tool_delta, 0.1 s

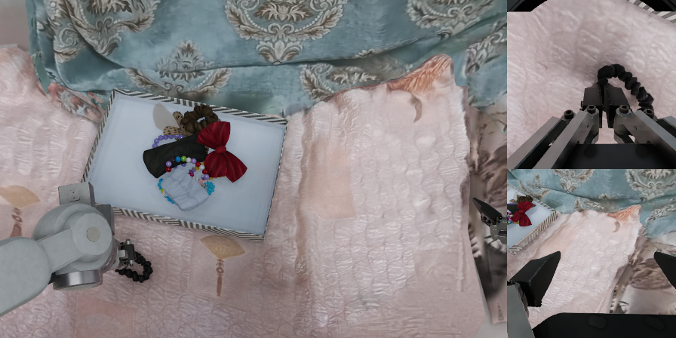R 344 795 339, -32 59 74, 92 -1 40, 98. L -227 1038 300, 1 98 19, 98 -4 19, 7. Camera 1055, 0 91 42, 100 0 0

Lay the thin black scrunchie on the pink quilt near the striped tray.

L500499503500500500515
